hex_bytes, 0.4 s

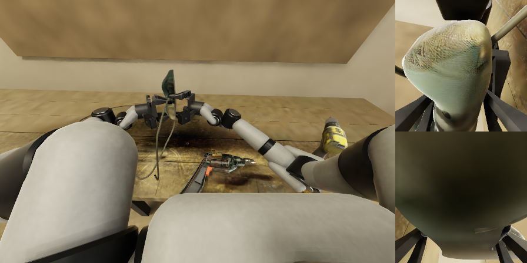R -103 319 466, -95 7 31, -1 -98 19, 76. L -101 310 437, 94 5 33, 1 98 -18, 55. Base. Camera 535, 1 72 69, 100 -1 0

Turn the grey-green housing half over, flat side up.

8058348108007F7802D377FB8087FD7EF809802D89800800800
